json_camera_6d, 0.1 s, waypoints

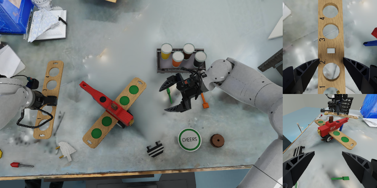R 102 21 942, -77 38 52, -22 -92 33, 82. L -396 37 976, 7 13 99, 100 0 -7, 74. Camera 1026, 0 -34 -94
{"right": {"position": [0.102, 0.021, 0.942], "rotation": [-0.598, -0.140, -0.789, -0.225, -0.916, 0.332], "gripper": 0.082}, "left": {"position": [-0.396, 0.037, 0.976], "rotation": [0.006, -0.992, 0.128, 0.997, -0.004, -0.072], "gripper": 0.074}}

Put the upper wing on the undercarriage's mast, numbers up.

{"right": {"position": [0.102, 0.022, 0.943], "rotation": [-0.599, -0.141, -0.789, -0.225, -0.915, 0.334], "gripper": 0.082}, "left": {"position": [-0.296, 0.019, 0.898], "rotation": [0.216, -0.970, 0.111, 0.969, 0.199, -0.144], "gripper": 0.033}}
